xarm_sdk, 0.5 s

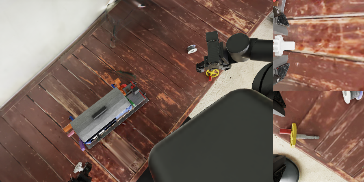R 110 -491 67, -23 -30 -93, -73 -58 36, 82. L 278 325 42, 28 2 -96, -10 100 0, 45. Camera 180 48 953, 18 -20 -96, -75 -66 0
right.set_servo_cartesian([109.9, -491.3, 66.6, 158.5, -4.7, -49.8])
right.set_gripper_position(850)
left.set_servo_cartesian([278.3, 325.3, 41.6, -179.7, 16.6, -174.5])
left.set_gripper_position(463)

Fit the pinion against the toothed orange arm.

right.set_servo_cartesian([109.9, -491.3, 66.6, 158.5, -4.8, -49.7])
right.set_gripper_position(847)
left.set_servo_cartesian([283.2, 326.7, 25.8, -179.8, 16.6, -174.6])
left.set_gripper_position(469)
